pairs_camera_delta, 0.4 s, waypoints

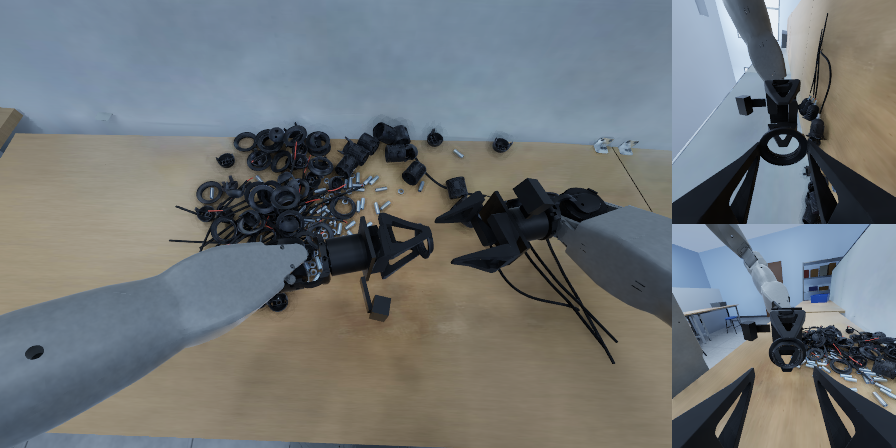R 180 23 477, -98 19 -9, -21 -85 49, 69. L 129 27 475, 98 -16 10, -1 48 88, 55. Base. Head 0 62. Camera 573, -1 -42 -91

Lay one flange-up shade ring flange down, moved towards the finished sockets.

R: position x=+5 y=-4 z=+0 rotation rx=+0.4 ry=+0.4 rz=-0.2 grip=+1 | L: position x=+4 y=+1 z=-1 rotation rx=-0.4 ry=+1.7 rz=-1.0 grip=-11 | base forward=+0 left=+0 turn_left=+0.0
